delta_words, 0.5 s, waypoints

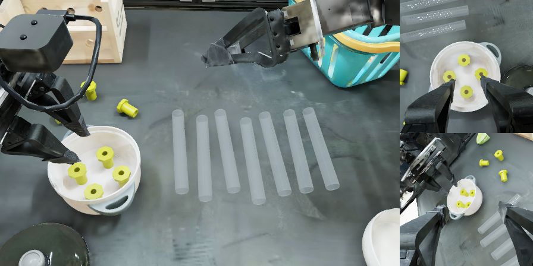R 29 246 304, -91 41 9, 34 58 74, 65. L -141 330 243, 58 81 -5, -9 0 -100, 32. Camera 426, 2 78 62, 100 -2 0

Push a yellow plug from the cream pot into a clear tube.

R right 0 L right 6 up 6 near 1 tipright 1 close 1
